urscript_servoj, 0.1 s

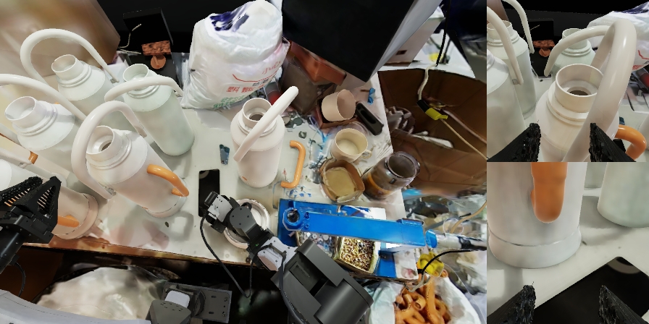R joints 50 108 37 56 -12 -6, 279 189 89, 46 85 -26, 89 -46 6, 44. L joints 80 76 106 -81 70 48, 193 385 440, 96 6 -28, 7 -100 2, 35. Camera 102 11 781, 43 10 -90, 12 -99 -6
servoj([0.8672, 1.8924, 0.6461, 0.9812, -0.2143, -0.1083]) # right
rq_move(135) # right
servoj([1.4033, 1.3322, 1.8500, -1.4081, 1.2134, 0.8368]) # left
rq_move(159) # left

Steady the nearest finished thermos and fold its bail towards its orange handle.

servoj([0.8432, 2.0264, 0.6355, 1.3812, -0.3501, 0.0116]) # right
rq_move(133) # right
rq_move(156) # left
